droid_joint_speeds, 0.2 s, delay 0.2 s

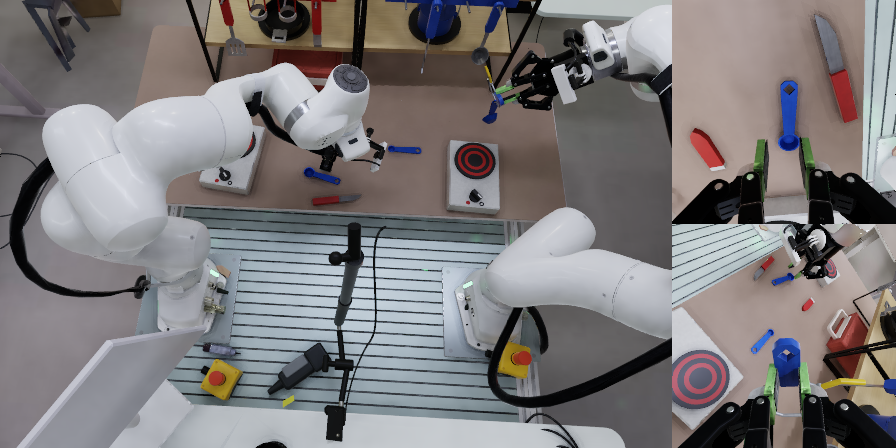R joints 41 -46 -51 -139 23 100 -150, 347 -339 280, -13 84 -53, 58 50 64, 21. L joints -4 -11 -50 -137 -4 124 52, 274 44 81, 2 12 -99, -97 22 0, 32. Camera -303 9 1130, 36 1 -93, 4 -100 1

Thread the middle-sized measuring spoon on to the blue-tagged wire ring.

[0.00, 0.00, 0.00, 0.00, 0.00, 0.00, 0.00, 1.00, -0.01, -0.03, -0.01, -0.07, 0.01, 0.00, -0.01, 0.65]
